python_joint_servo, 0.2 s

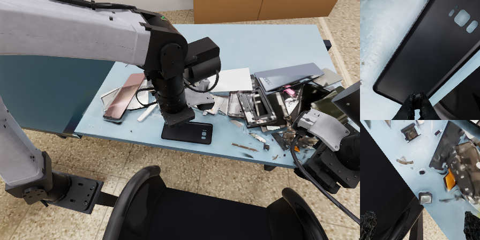R joints 49 77 43 -41 -3 -5, 168 -197 54, 15 23 -96, 81 -59 -1, 81. L joints -52 112 84 -63 0 2, 219 119 51, -2 3 -100, -81 -58 0, 7. Camera 1 17 452, 49 21 -85, 21 -97 -12
right.servo_j([0.848, 1.347, 0.758, -0.708, -0.047, -0.094])
right.gripper.move(0.081)
left.servo_j([-0.910, 1.962, 1.460, -1.096, -0.002, 0.032])
left.gripper.move(0.007)

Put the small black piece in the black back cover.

right.servo_j([0.845, 1.321, 0.762, -0.711, -0.036, -0.093])
right.gripper.move(0.082)
left.servo_j([-0.906, 1.951, 1.457, -1.079, 0.002, 0.030])
left.gripper.move(0.000)
